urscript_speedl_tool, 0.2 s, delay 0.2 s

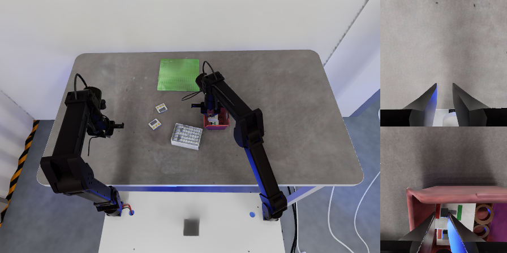R 74 934 584, 1 100 -1, 100 -1 -3, 14. L -349 819 419, 0 100 -1, 100 0 -2, 18. Camera 968, -2 87 49, 100 2 0

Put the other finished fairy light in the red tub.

speedl(in_tool([-0.004, -0.006, 0.010, 0.00, -0.03, -0.01]), a=5) # right
rq_move(218) # right
speedl(in_tool([0.000, 0.000, 0.000, 0.00, 0.00, 0.00]), a=5) # left
rq_move(203) # left
